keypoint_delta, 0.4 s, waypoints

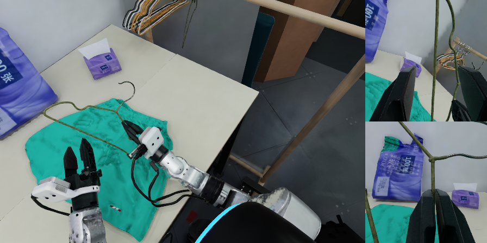R -151 517 328, -75 -26 60, 63 -2 78, 3. L -233 455 227, -28 -22 93, 83 -54 12, 43. Camera 684, 0 84 55, 100 0 0

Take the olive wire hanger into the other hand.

R500500500503500503497500497 L492493538476507495510483497
